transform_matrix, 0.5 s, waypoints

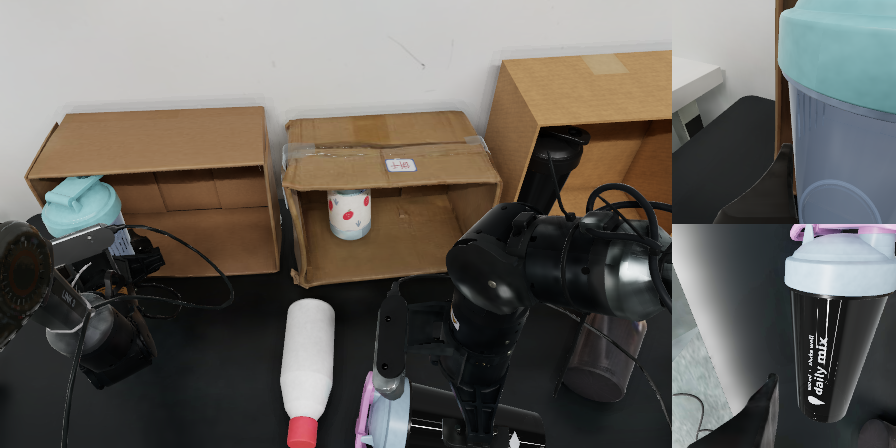R 243 -76 135, -1 -4 -100, 99 -15 0, 98. L 483 376 100, 87 42 -26, 44 -90 1, 77. Camera 15 44 635, 68 1 -73, -2 -100 -3
right matrix: 0.153 0.988 -0.007 0.243 0.988 -0.153 -0.036 -0.076 -0.036 -0.002 -0.999 0.135; gripper: 0.098
left matrix: 0.226 0.440 0.869 0.483 0.125 -0.898 0.422 0.376 0.966 0.013 -0.258 0.100; gripper: 0.077

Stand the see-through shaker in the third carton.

right matrix: 0.154 0.988 0.000 0.245 0.988 -0.154 -0.029 -0.074 -0.029 0.004 -1.000 0.100; gripper: 0.099
left matrix: 0.190 0.436 0.880 0.541 0.088 -0.900 0.427 0.376 0.978 -0.003 -0.209 0.094; gripper: 0.061
